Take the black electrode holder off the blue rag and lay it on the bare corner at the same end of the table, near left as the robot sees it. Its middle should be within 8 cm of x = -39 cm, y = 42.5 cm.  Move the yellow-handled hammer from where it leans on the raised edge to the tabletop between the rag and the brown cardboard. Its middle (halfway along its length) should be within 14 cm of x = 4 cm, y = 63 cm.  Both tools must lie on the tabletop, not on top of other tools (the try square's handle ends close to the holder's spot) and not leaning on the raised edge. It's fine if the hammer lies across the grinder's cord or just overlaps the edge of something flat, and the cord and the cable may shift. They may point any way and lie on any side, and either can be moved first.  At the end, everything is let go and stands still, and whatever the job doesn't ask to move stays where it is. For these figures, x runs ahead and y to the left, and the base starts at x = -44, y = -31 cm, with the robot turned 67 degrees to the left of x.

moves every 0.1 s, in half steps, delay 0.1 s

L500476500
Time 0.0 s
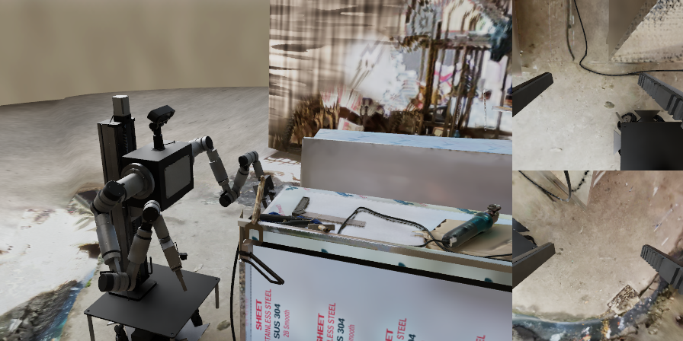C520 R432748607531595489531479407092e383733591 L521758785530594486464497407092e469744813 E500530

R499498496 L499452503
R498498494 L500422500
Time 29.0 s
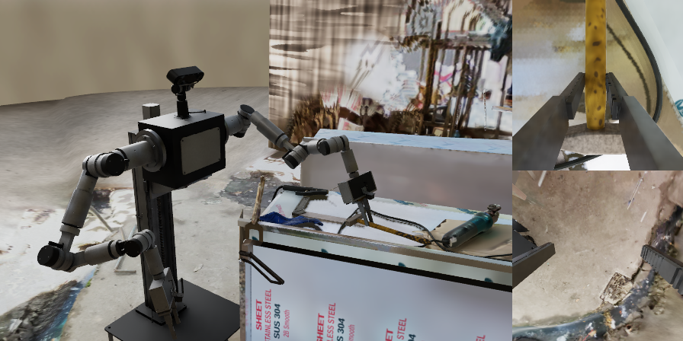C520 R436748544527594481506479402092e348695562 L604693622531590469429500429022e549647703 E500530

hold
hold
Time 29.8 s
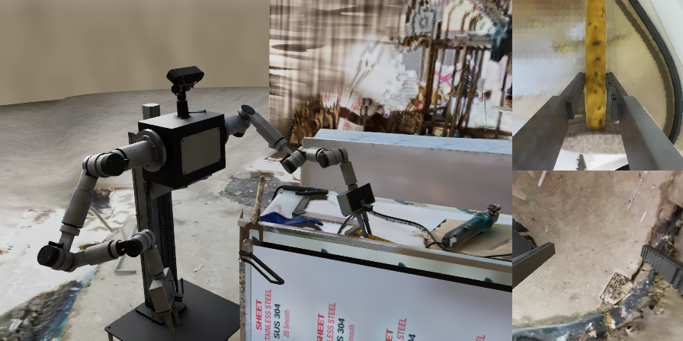C520 R436748544527594481506479402092e348695562 L603706621530590469429500429022e547654705 E500530

hold
hold
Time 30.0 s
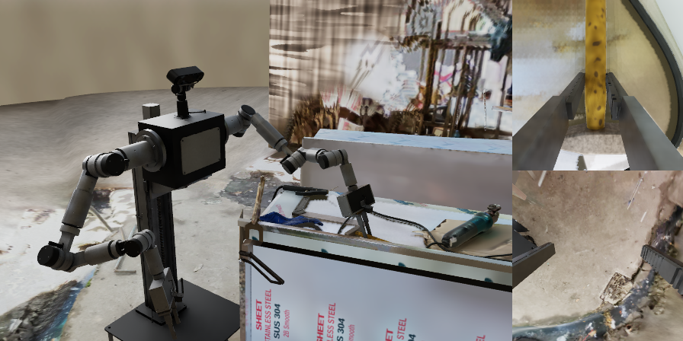C520 R436748544527594481506479402092e348695562 L603706621530590469429500429022e547654705 E500530

hold
L500502500500500497490
L500504500
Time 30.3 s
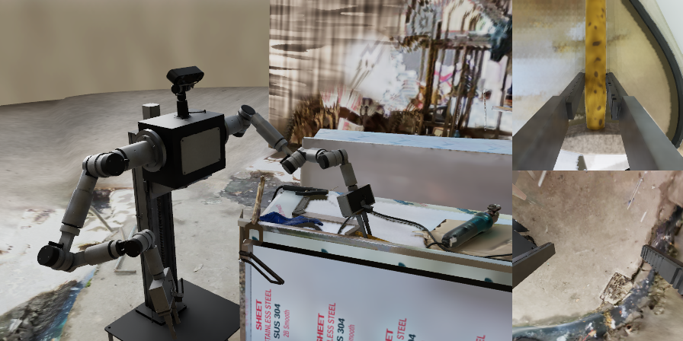C520 R436748544527594481506479402092e348695562 L603706621531590469429500429022e547654705 E500530

L500502500500500500531
L500500500500500500531
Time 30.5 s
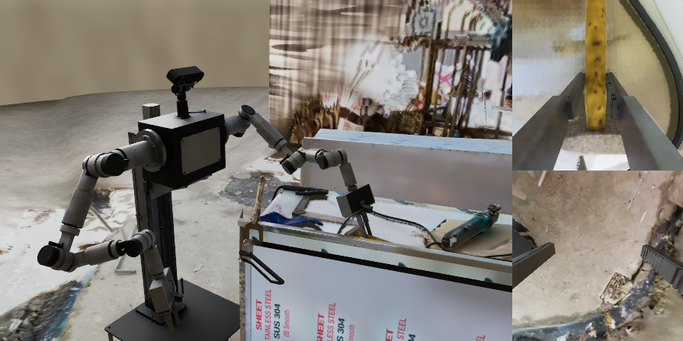C520 R436748544527594481506479402092e348695562 L604706621531590469429500429027e547655705 E500530

L500488500500500500524
L498478501500500500511
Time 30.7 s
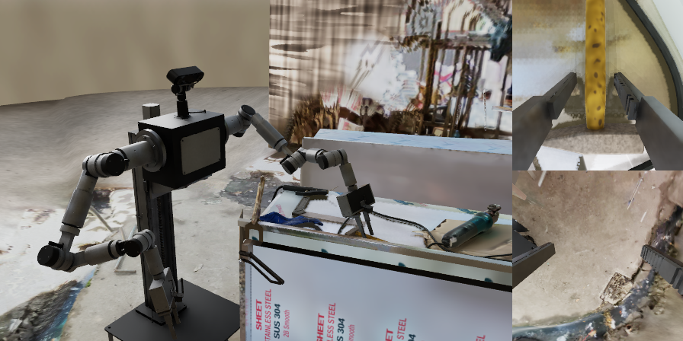C520 R436748544527594481506479402092e348695562 L604705621532590469429500429046e547654705 E500530

L498444501502500499540
L500414500502500499540
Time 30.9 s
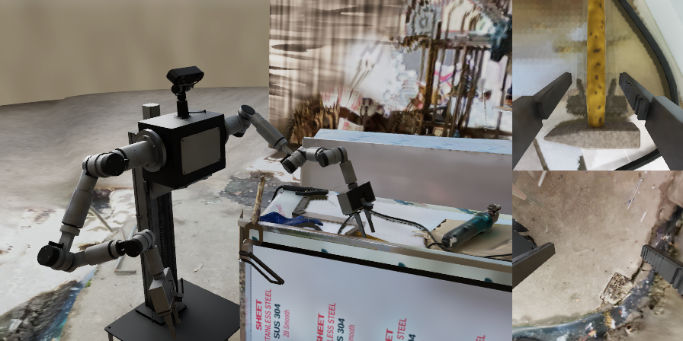C520 R436748544527594481506479402092e348695562 L604700622532590469430501429062e548651704 E500530

L499402498499502498530
L499404498500502500517
